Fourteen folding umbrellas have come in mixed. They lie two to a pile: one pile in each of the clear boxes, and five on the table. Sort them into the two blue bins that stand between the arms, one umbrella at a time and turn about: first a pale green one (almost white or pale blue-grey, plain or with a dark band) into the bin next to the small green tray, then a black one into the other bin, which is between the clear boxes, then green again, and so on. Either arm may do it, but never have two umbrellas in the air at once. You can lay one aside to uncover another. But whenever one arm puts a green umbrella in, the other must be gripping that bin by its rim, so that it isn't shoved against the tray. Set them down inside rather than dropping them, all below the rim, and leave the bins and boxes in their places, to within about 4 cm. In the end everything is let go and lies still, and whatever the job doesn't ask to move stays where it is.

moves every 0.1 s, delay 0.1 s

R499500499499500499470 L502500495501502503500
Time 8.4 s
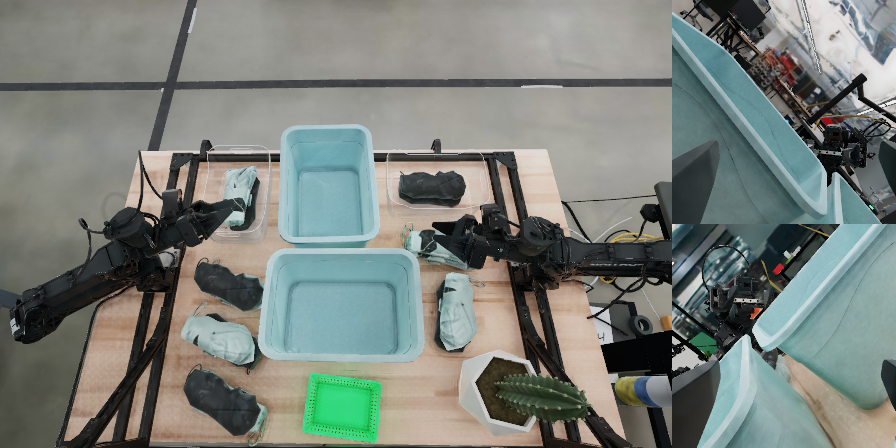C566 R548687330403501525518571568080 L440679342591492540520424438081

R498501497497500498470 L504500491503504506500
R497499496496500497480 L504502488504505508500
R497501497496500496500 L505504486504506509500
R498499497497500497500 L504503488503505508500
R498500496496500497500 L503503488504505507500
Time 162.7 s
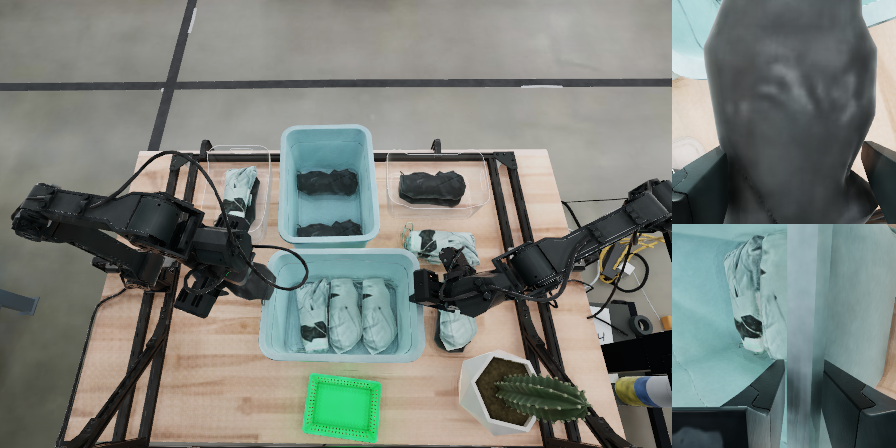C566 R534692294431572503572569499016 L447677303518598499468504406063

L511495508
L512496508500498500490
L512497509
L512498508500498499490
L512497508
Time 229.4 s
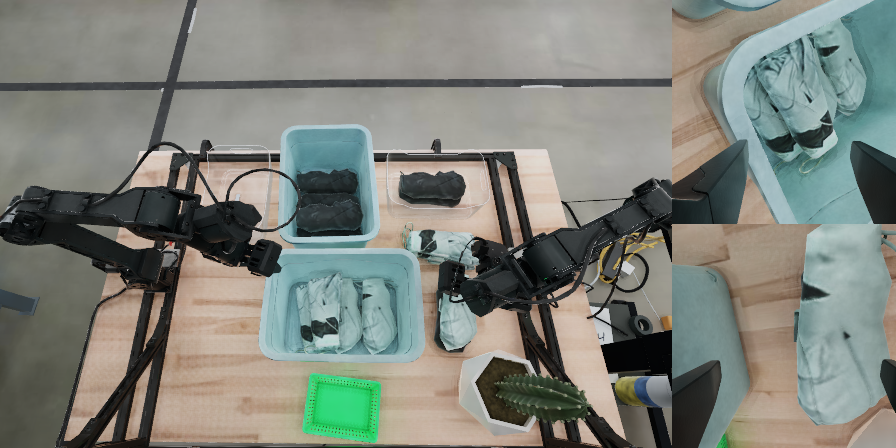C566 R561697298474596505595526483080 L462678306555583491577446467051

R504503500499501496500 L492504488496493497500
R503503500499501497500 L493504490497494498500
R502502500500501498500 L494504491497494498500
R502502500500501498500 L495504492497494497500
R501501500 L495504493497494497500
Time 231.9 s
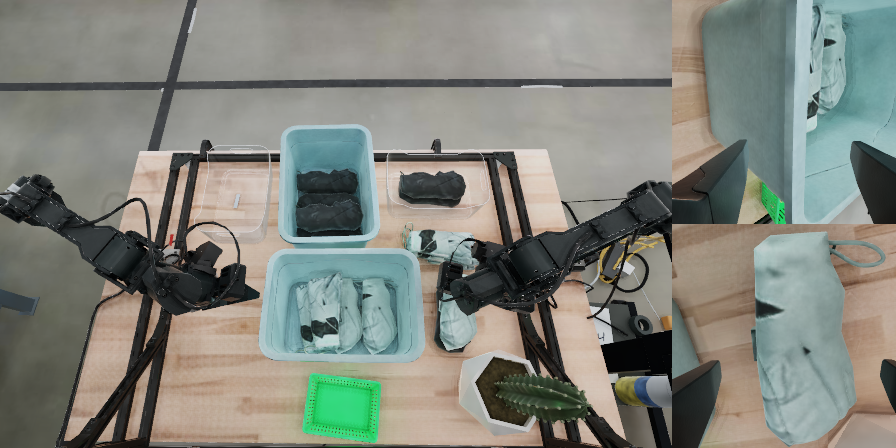C566 R566702299489599505597512477080 L453683294568573498573432499051

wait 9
R500505499 L503503500
R500512498500499500500 L505505499
R500515498 L506507500
R500516498 L506507500
R500515498500499499500 L507506501
R501512499 L505506501
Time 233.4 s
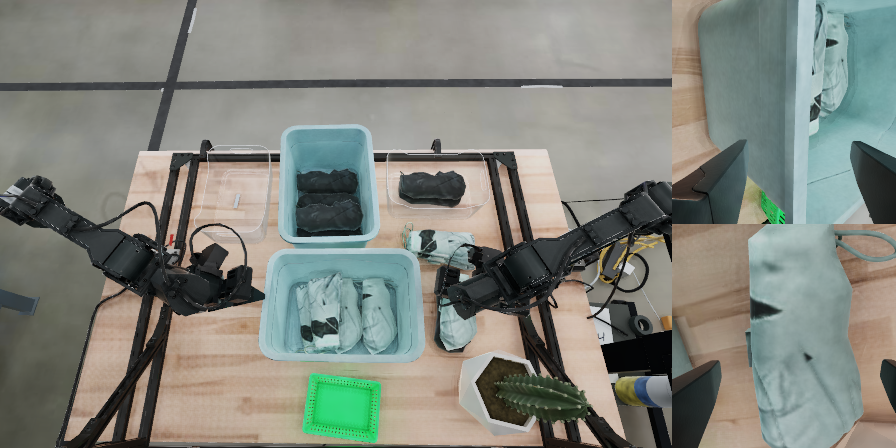C566 R566708297488599504597512478080 L456686293568573498573432499051

R500512500 L506505500
R500514500 L507507500
R501516500 L508508501
R500516500 L507508500
R499515500 L507508500
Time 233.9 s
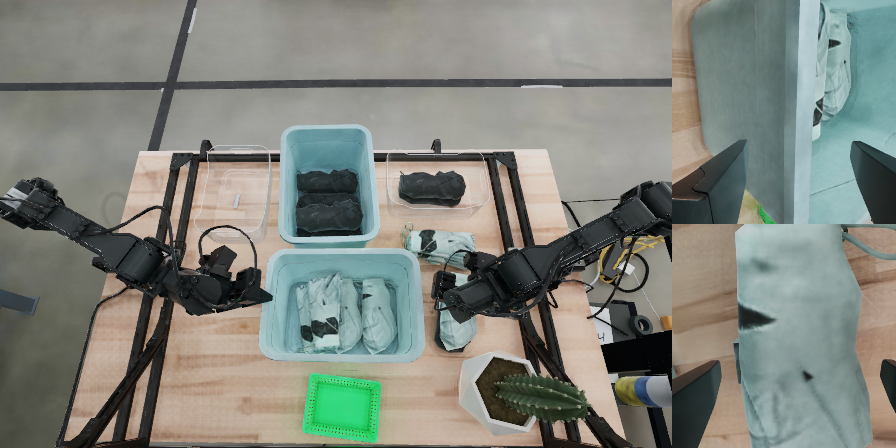C566 R566715297489599505597512478080 L459689294568573498573432499051

R499515500 L507508500
R500516501 L508508501
R500510500500500500460 L504505500499500500460
R500503500499500500460 L501501501499499500460
R502501500500499499460 L500501500500500500462
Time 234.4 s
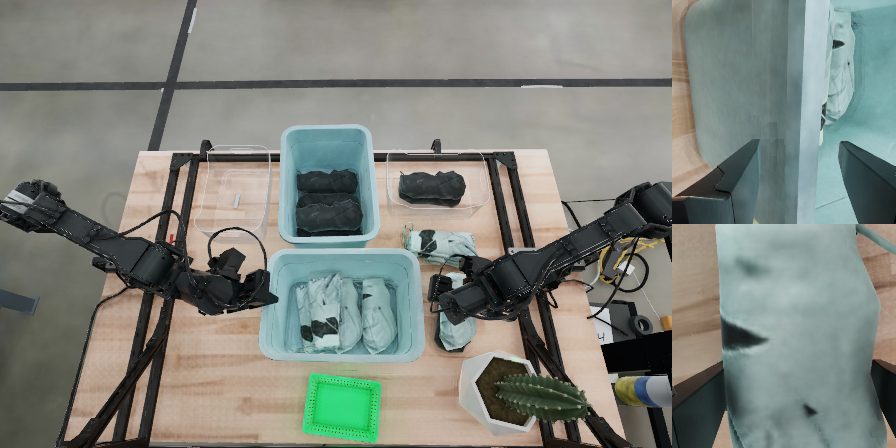C566 R565720298488599504597512478062 L462692294569573498573431500020

R500500500500499500460 L500500500500500500481
R500494500500500500460 L499502500500500501486
R502489500500500499460 L499502500500500501486
R500485500 L499501501500500500486
R500485500
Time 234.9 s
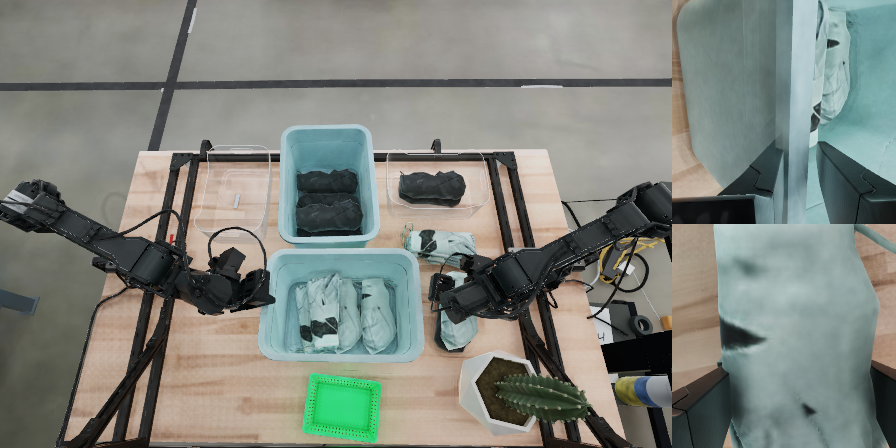C566 R566717298490599504597511478060 L462691294569572498572431500016

R499485499 L499502502
R499484499 L499503500
R500485499 L499502500
R500486499 L499502501
R497486500
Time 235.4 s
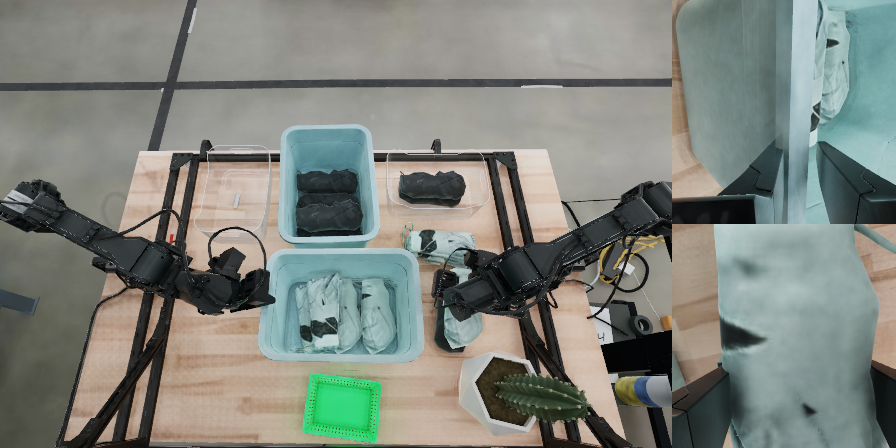C566 R566709297489599504597511478060 L462691294569572498572431500016

R496486500500499501490 L498503501
R495486500 L499502501
R495486500500499501490
R495486501
R495486501500498501490 L499502500
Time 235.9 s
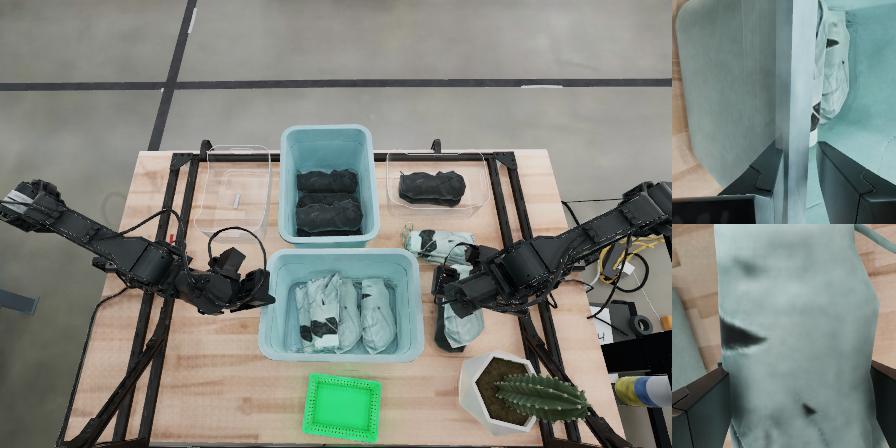C566 R563703297488599504597513479060 L462691294569572498572431500016

R494486500
R495487500
R494486500
R493486501500499501490
R492487500 L499502500
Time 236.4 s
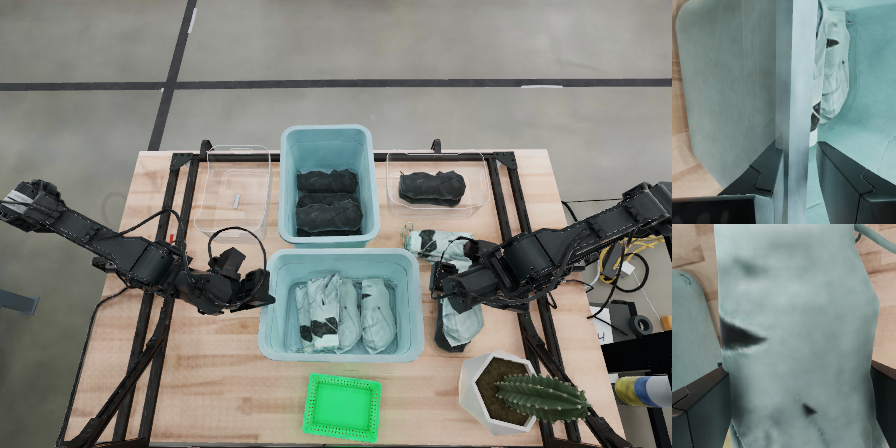C566 R560696297487599503597514481060 L462691294569572498572431500016

R492488500500498501490
R493489500
R495491500
R495491500
R495492500500499501490
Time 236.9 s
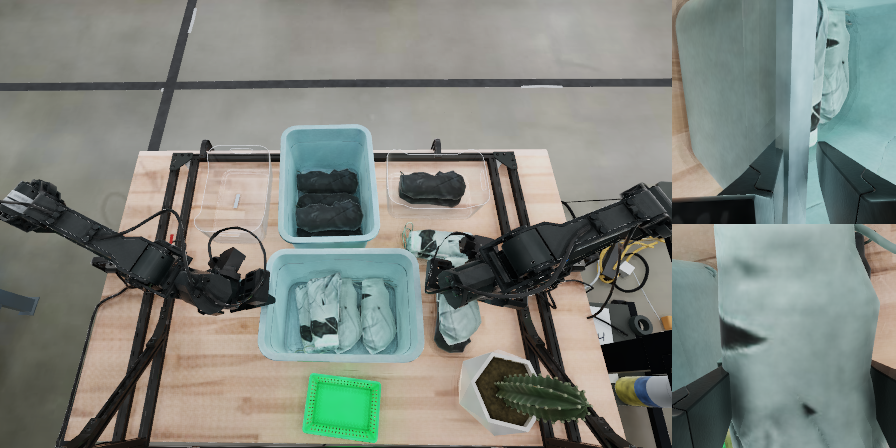C566 R557691297486599503597515482060 L462691294569572498572431500016

R495492499
R497495500
R497496500
R496496500
R496495500
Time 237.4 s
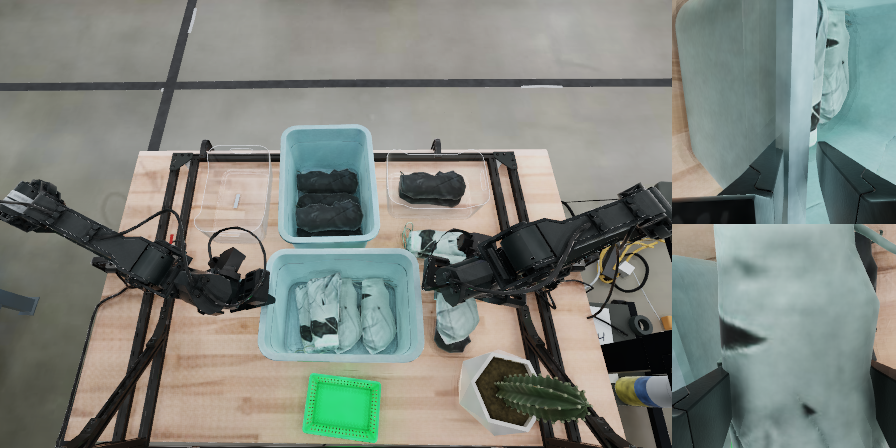C566 R555688297485599503597515483060 L462691294570572498572430500016

R497496500
R496496500500499501490
R496496500
R497496500
R497496500
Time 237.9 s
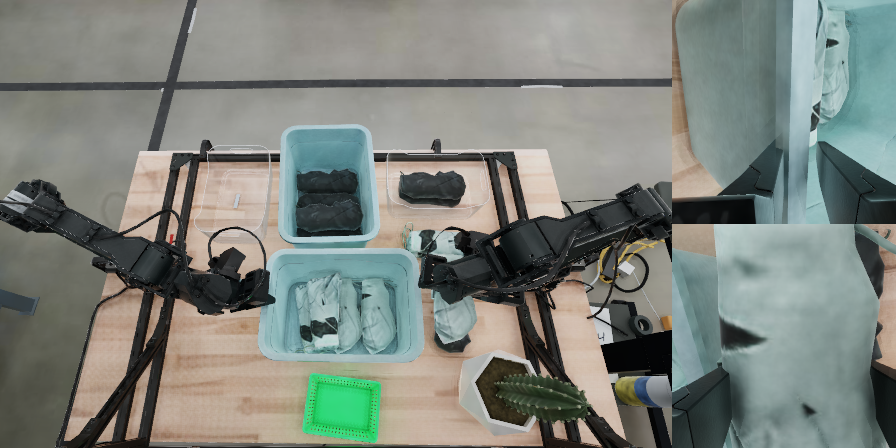C566 R553686297484599503597516484060 L462691294570572498572430500016

R496496501
R496496501
R496496500
R496496499500499501490
R497497500
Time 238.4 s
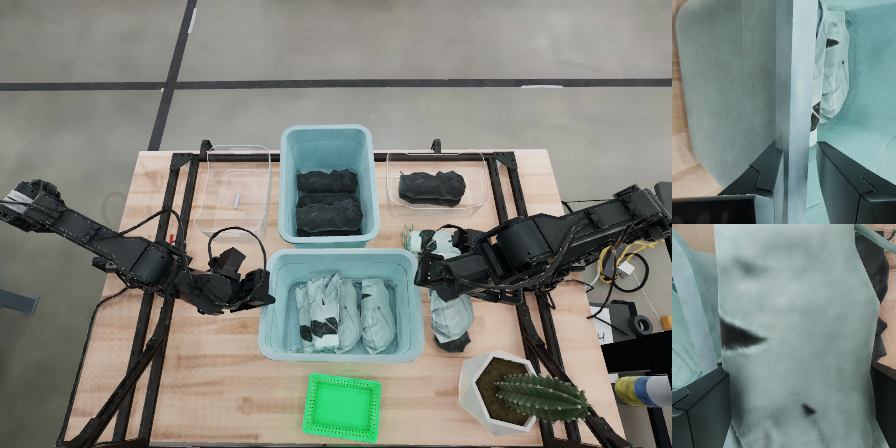C566 R551684298484599503597516484060 L462691294570572498572430500016

R498497500
hold
hold
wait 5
R490493500500498500490
R481489500500497500490
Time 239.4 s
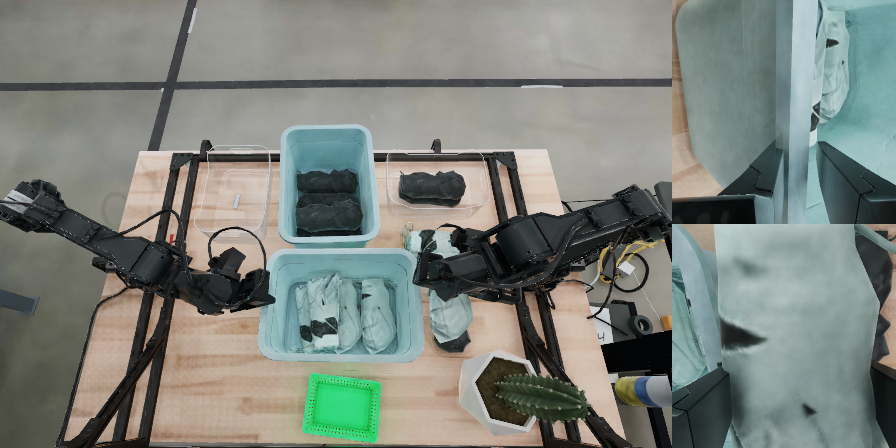C566 R550683297484599503597517485060 L462691294570572498572430500016

R470489501500497501490
R465492501501497501490
R471495501
R472502501501498499490
R468508501502497498490
